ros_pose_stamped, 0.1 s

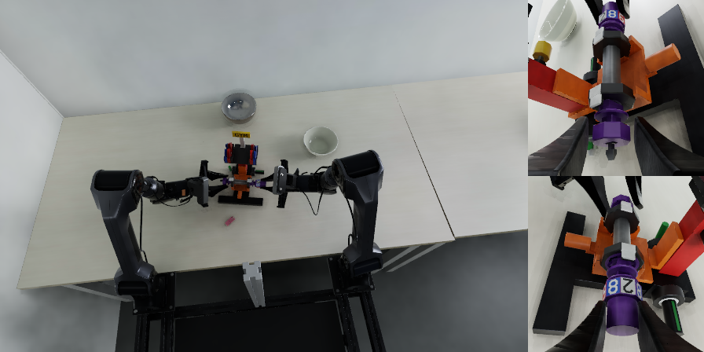R 316 -65 58, 30 82 -49, 94 -18 29, 22. L 341 80 57, 30 -85 -43, -68 13 -73, 34. Camera -156 -33 998, 47 -3 -88, -9 -100 -1
right_pose: {position: {x: 0.3161, y: -0.0655, z: 0.0578}, orientation: {x: -0.616, y: -0.604, z: -0.457, w: 0.216}}
right_gripper: {position: 0.0218}
left_pose: {position: {x: 0.3413, y: 0.0796, z: 0.0572}, orientation: {x: 0.396, y: -0.747, z: 0.527, w: 0.080}}
left_gripper: {position: 0.0345}

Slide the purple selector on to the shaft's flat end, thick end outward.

right_pose: {position: {x: 0.3161, y: -0.0655, z: 0.0578}, orientation: {x: -0.616, y: -0.604, z: -0.458, w: 0.216}}
right_gripper: {position: 0.0000}
left_pose: {position: {x: 0.3326, y: 0.0955, z: 0.0677}, orientation: {x: 0.400, y: -0.746, z: 0.527, w: 0.078}}
left_gripper: {position: 0.0342}
